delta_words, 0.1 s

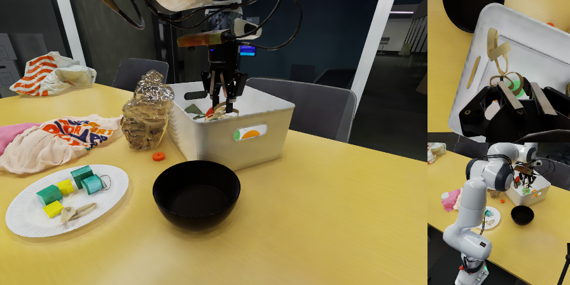R 25 182 548, 1 99 -14, -73 10 68, 44. Camera 332, 0 47 88, 100 -1 0

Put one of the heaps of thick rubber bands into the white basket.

R right 11 down 69 away 9 tipnear 6 cw 6 tipright 3 close 40
